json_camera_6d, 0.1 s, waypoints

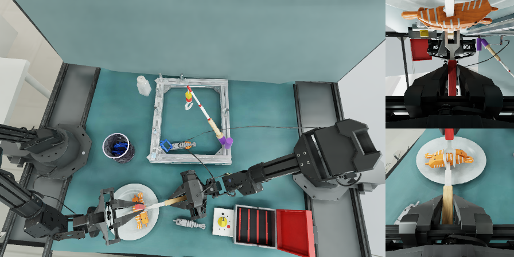R -69 245 720, -86 39 33, -26 -90 36, 15. L -166 242 650, 91 -11 40, -26 -90 34, 13. Camera 802, 1 -36 -93
{"right": {"position": [-0.069, 0.245, 0.720], "rotation": [-0.435, -0.220, -0.873, -0.265, -0.895, 0.358], "gripper": 0.015}, "left": {"position": [-0.166, 0.242, 0.650], "rotation": [-0.328, 0.415, 0.849, -0.256, -0.904, 0.343], "gripper": 0.013}}

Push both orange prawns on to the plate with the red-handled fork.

{"right": {"position": [-0.059, 0.235, 0.703], "rotation": [-0.396, -0.228, -0.890, -0.270, -0.897, 0.350], "gripper": 0.000}, "left": {"position": [-0.178, 0.242, 0.654], "rotation": [-0.327, 0.389, 0.861, -0.250, -0.915, 0.318], "gripper": 0.000}}
